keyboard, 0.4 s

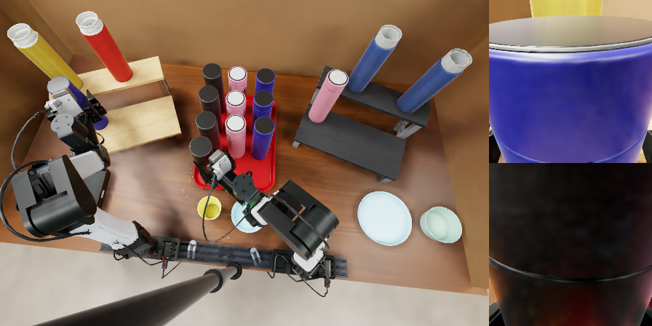R -115 704 277, -72 4 70, 70 0 72, 64. L -523 647 445, -48 6 88, 88 1 48, 93. Camera 866, 1 94 34, 100 -2 0

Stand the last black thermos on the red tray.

R> x41
